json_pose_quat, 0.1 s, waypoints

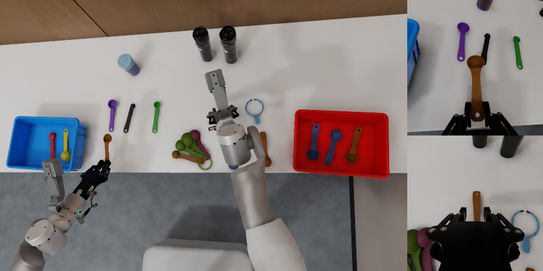R 673 -129 56, 55 20 -81, 29 -96 -4, 30. L 510 235 60, 76 -17 -63, -1 -97 26, 18. Camera 447 -216 861, 18 17 -97, 1 -99 -17
{"right": {"position": [0.673, -0.129, 0.056], "rotation": [0.063, -0.943, -0.134, -0.298], "gripper": 0.030}, "left": {"position": [0.510, 0.235, 0.060], "rotation": [0.120, 0.900, 0.052, 0.415], "gripper": 0.018}}

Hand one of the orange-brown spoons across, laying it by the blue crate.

{"right": {"position": [0.676, -0.131, 0.053], "rotation": [0.045, -0.943, -0.143, -0.297], "gripper": 0.029}, "left": {"position": [0.511, 0.278, 0.047], "rotation": [0.023, 0.906, 0.013, 0.423], "gripper": 0.000}}
